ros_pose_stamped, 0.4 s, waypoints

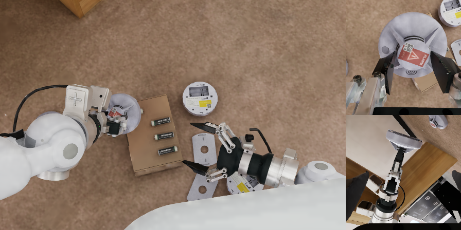R 331 -31 227, 49 85 -17, -67 25 -70, 97. L 421 118 218, 36 -29 -89, -42 -90 12, 47. Camera 102 37 1192, 30 -5 -95, -16 -99 0
right_pose: {position: {x: 0.3314, y: -0.0305, z: 0.2267}, orientation: {x: -0.608, y: 0.464, z: 0.084, w: 0.639}}
right_gripper: {position: 0.0973}
left_pose: {position: {x: 0.4206, y: 0.1178, z: 0.2181}, orientation: {x: 0.951, y: -0.198, z: 0.210, w: 0.109}}
left_gripper: {position: 0.0465}

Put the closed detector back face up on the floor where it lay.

right_pose: {position: {x: 0.3319, y: -0.0309, z: 0.2271}, orientation: {x: -0.658, y: 0.392, z: 0.008, w: 0.643}}
right_gripper: {position: 0.0982}
left_pose: {position: {x: 0.4809, y: 0.1754, z: 0.1590}, orientation: {x: 0.975, y: -0.186, z: 0.104, w: 0.056}}
left_gripper: {position: 0.0014}
